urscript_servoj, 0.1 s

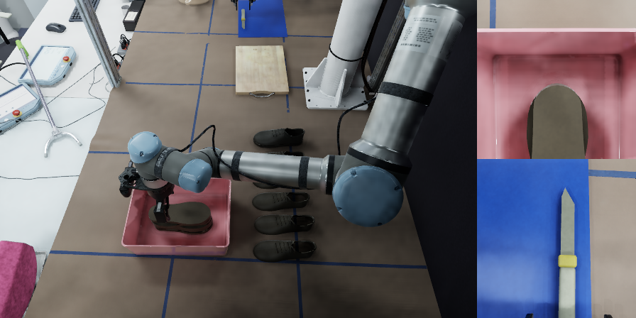R joints 57 -96 88 -41 134 -41, 420 -582 38, -1 22 -98, 100 4 -1, 68. L joints -75 -106 -75 -106 -134 -24, 616 681 133, 0 0 -100, 2 -100 0, 88. Camera 382 1123 1031, 2 -57 -82, -100 -3 -1
servoj([0.9885, -1.6736, 1.5337, -0.7242, 2.3449, -0.7229]) # right
rq_move(56) # right
servoj([-1.3053, -1.8452, -1.3135, -1.8416, -2.3366, -0.4159]) # left
rq_move(0) # left

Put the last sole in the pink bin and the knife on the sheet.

servoj([1.0203, -1.6954, 1.5981, -0.7912, 2.3651, -0.7576]) # right
rq_move(0) # right
